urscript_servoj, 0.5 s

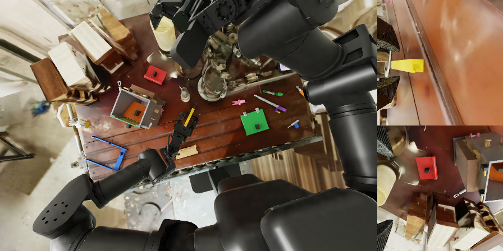R joints -81 -12 60 -85 17 18 76, 560 142 308, 31 53 -79, 57 57 60, 95. L joints 95 108 45 -134 -114 2 -31, 351 112 15, 61 -51 -61, 64 76 0, 41. Camera 288 136 700, 1 1 -100, -25 -97 -1
servoj([-1.4146, -0.2014, 1.0453, -1.4902, 0.2950, 0.3112, 1.3266]) # right
rq_move(0) # right
servoj([1.6521, 1.8773, 0.7796, -2.3411, -1.9936, 0.0301, -0.5395]) # left
rq_move(144) # left

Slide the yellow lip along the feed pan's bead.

servoj([1.6596, 1.8960, 0.7850, -2.3259, -1.9862, 0.0396, -0.5470]) # left
rq_move(148) # left
